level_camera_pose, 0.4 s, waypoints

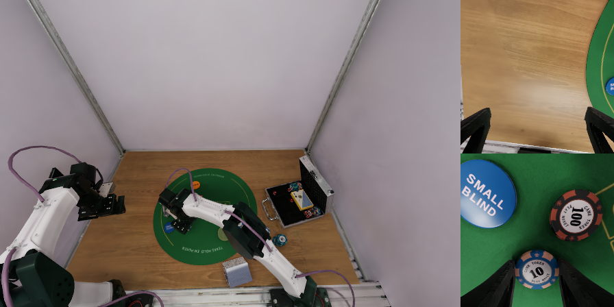R -183 799 329, -13 99 7, 50 0 86, 39. L -444 659 317, -3 99 16, 98 0 20, 88. Camera 817, 1 72 69, 100 -1 0
R454700332487599507550500586039 L389665329497599516598500520088

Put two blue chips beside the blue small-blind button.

R454700332488599507550500586058
